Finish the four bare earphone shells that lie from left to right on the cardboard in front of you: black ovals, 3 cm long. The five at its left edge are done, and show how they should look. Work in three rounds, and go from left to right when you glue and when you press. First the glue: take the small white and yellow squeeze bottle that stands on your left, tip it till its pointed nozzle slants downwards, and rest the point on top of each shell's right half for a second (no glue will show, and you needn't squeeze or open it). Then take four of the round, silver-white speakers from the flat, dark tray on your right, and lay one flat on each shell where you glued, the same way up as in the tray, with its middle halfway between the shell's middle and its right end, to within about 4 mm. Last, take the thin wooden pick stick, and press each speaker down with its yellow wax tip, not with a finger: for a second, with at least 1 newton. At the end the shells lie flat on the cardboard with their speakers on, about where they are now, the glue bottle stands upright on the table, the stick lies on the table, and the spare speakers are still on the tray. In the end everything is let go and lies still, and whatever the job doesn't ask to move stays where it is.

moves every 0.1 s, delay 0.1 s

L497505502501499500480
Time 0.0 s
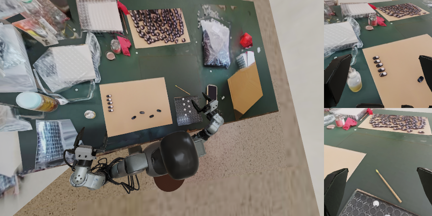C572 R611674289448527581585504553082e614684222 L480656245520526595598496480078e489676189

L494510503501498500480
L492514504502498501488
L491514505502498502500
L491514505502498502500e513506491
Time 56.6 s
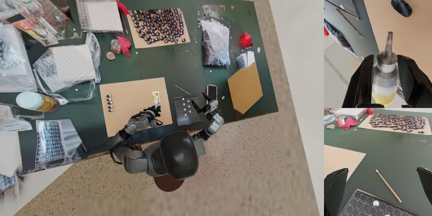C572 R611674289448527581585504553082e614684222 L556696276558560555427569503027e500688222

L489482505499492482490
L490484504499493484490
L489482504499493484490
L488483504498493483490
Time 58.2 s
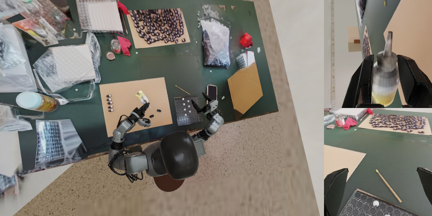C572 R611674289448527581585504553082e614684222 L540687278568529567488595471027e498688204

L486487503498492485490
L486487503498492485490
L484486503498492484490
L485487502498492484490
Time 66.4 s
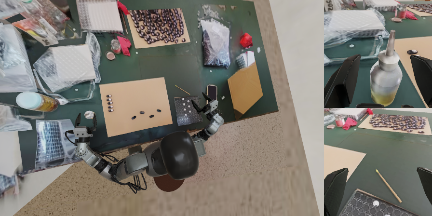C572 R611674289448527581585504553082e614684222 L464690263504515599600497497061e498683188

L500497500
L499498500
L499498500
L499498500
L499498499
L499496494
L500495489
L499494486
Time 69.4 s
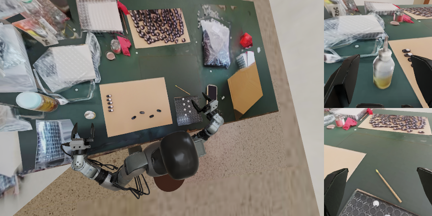C572 R611674289448527581585504553082e615683221 L463682251503514599600498497061e500678180

R500510497492494489460
R499515496489491485460
R499517496488491485477e526479494
R500517496488491484489e526476494
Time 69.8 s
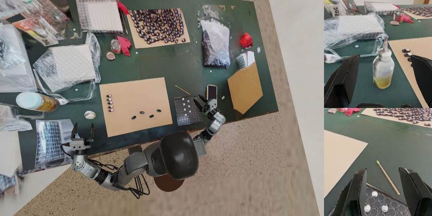C572 R611678288447544573580497560029e620679221 L463682251503514599600499497061e500678179

R498515496488490485500
R497514496489491486500
R499515495488491486500
R501516495488492485500
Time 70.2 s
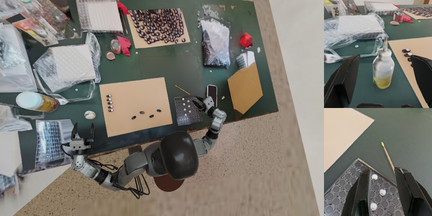C572 R610683286448563558570493571027e628671221 L463682251503514599600499497061e500678179

R504516496488493484500e516473506
R504516496488493484500e515471507
R502515495488492485500
R501514496489492486500
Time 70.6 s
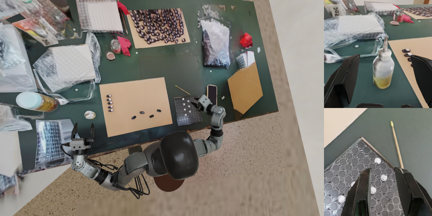C572 R611688284458581541560490580027e633662224 L463682251503514599600499497061e500678179

R502514496489493485500
R503514497489493484500
R505514496489493484500
R506514497489493484500
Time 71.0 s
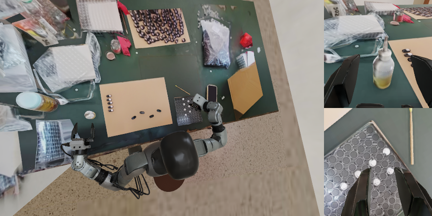C572 R610693282469592525548492587027e635655230 L463682251503514599600498497061e500678179

R506515496489493484500e498476522
R506514497489494484500e497478522
R505513495490495487500
R504512495491497489500
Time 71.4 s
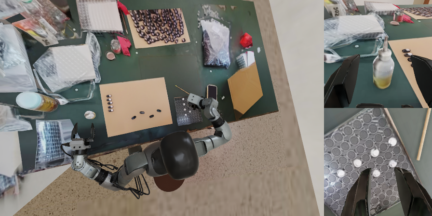C572 R610697282485598511537495593027e634648237 L463682251503514599600498497061e500678179

R506511495492497489500
R507508499494497488500
R508508499494496488500
R507506500496498491500
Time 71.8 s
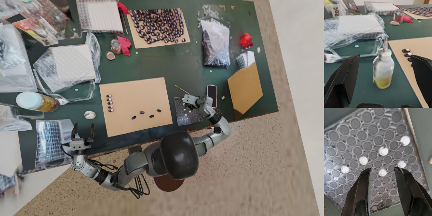C572 R610700280496600500530501595027e632647242 L463682251503514599600498497061e500678179

R506504501498500495500
R504500503e499495503
R503497506e499494502
R501497505
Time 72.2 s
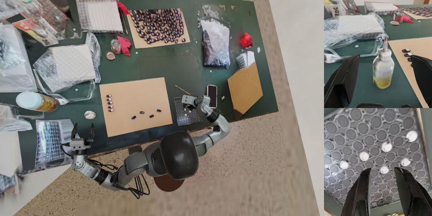C572 R611702279500600497529503596027e631647244 L463682251503514599600498497061e500678179

R501498504
R501496506
R501496506
R502496506
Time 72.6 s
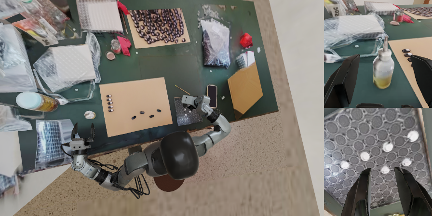C572 R611702278500600497530503595027e631646244 L463682251503514599600498497061e500678179

R502496506
R502496506
R501496506
R501496506
R501496506
R501496506
R501496506
R500496505
R500496505
R500496505
R500496506
R500496505
R501497504
R501497504
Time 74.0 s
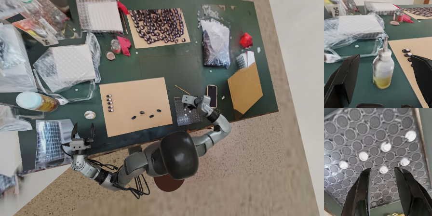C572 R611702279500600497530502595027e631646245 L463682251503514599600498497061e500678179

R501498503
R500498503
R500498503
R500498503e498485503
R500498503e496471506
R501501498e493462507
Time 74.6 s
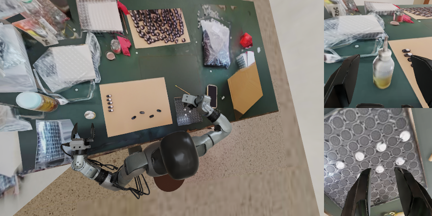C572 R611699282501600503529497596027e630642245 L463682251503514599600498497061e500678179

R502508490495501500500e492471506
R505512486493502500500
R506514485493503499500
R505508493496502499500
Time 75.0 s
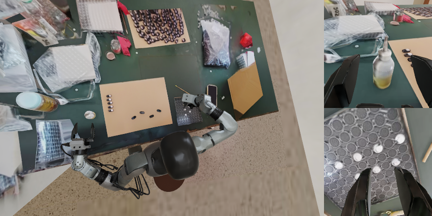C572 R611700280501600499529501596027e628634247 L463682251503514599600498497061e500678179

R501501499
R500500501
hold
hold
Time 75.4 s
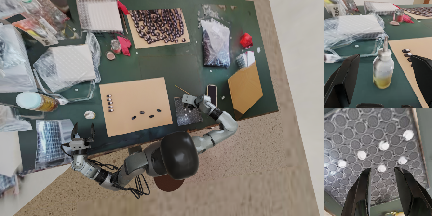C572 R611701279501600498529502596027e628634247 L463682251503514599600498497061e500678179

hold
hold
hold
hold
hold
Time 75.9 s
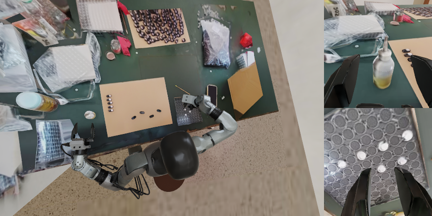C572 R611701280501600498530501596027e628634247 L463682251503514599600498497061e500678179

hold
R498506501500494500500
R496512501500487500500
R495516502501482500500
R496514502501482500500
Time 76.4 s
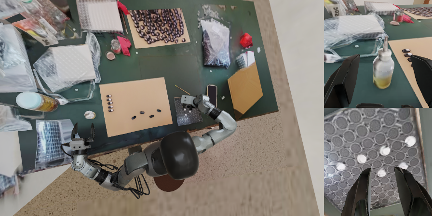C572 R610705280500600498516502599027e628635248 L463682251503514599600498497061e500678179

R497511502501486500500
R498509502501489500500
R498508502501490499500
R498508502501490499500
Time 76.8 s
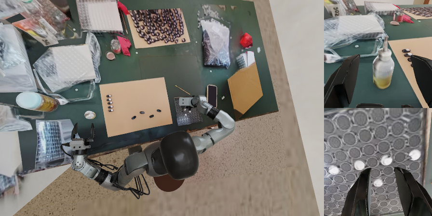C572 R609708280500600498504502600027e628637249 L463682251503514599600498497061e500678179

R498508501501490499500
R499506501500493500500
R499505502500496500500
R500505502
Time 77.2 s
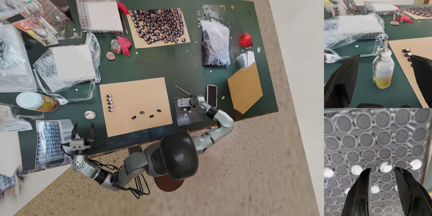C572 R608710281500600499496501600027e627638250 L463682251503514599600498497061e500678179

R500504501
R501502500
hold
hold
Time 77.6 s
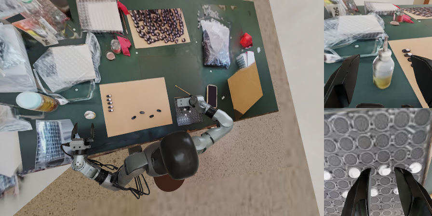C572 R608710281500600498496502600027e627639250 L463682251503514599600498497061e500678179

hold
hold
hold
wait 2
R501501500
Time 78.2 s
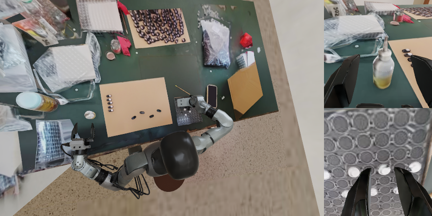C572 R608711281501600499495501600027e627639250 L463682251503514599600498497061e500678179

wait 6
R500501500500500500481
R500501500500500500481
R500501501501500500490
hold
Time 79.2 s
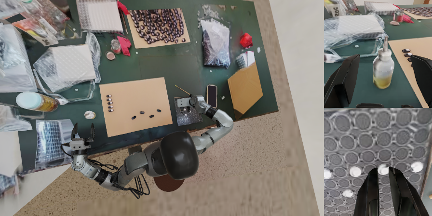C572 R608711281501600498495502600011e627639250 L463682251503514599600498497061e500678179

hold
hold
R499501501501500500505
hold
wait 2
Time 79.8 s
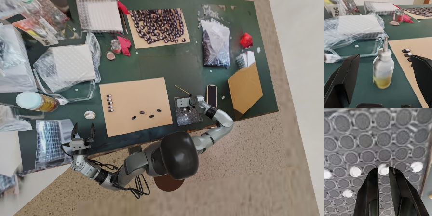C572 R608711281501600498495502600012e627638250 L463682251503514599600498497061e500678179

R499491501
R498480501
R483479496500499500500
R467484493500497501500
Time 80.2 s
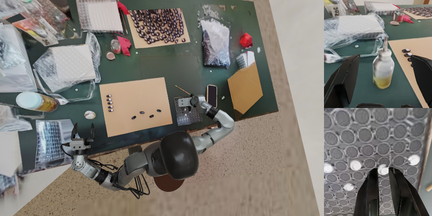C572 R608706281502600500496501600012e627637250 L463682251503514599600498497061e500678179

R461490490500497501500
R461493489499498501500
R460495489500498501500
R458496489500498501500
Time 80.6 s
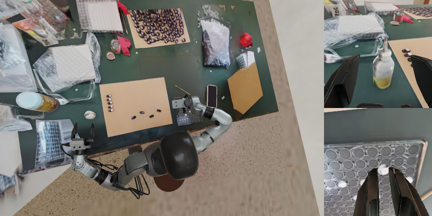C572 R594705278502600499491501600012e623639255 L463682251503514599600498497061e500678179

R471496492
R471496492500499500500
R468496492500498500500
R458496489500496501500
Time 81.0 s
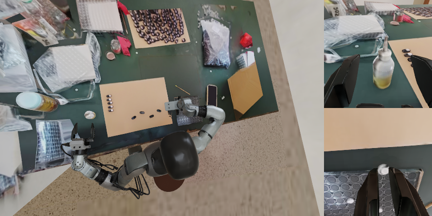C572 R582705274502600499487502599012e616643262 L463682251503514599600498497061e500678179

R473495493
R472495493
R468495494501499500500
R458496490500497501500
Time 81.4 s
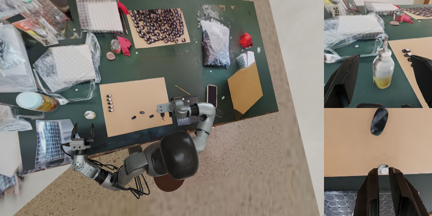C572 R570704271501600500484501599012e606647267 L463682251503514599600498497061e500678179

R474496492
R474498488497499500500
R469499487
R460498486498497500500
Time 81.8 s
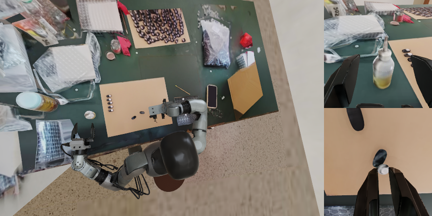C572 R559704269501600501482499598012e593646270 L463682251503514599600498497061e500678179

R473498489
R473498491499498499500
R468497490e466489495
R459497487499497500500e459485491
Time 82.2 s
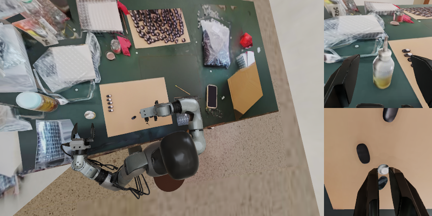C572 R548703266502600500478500598012e582645270 L463682251503514599600498497061e500678179

R472498491
R473499491498499500500
R473498491499498500500
R468497491
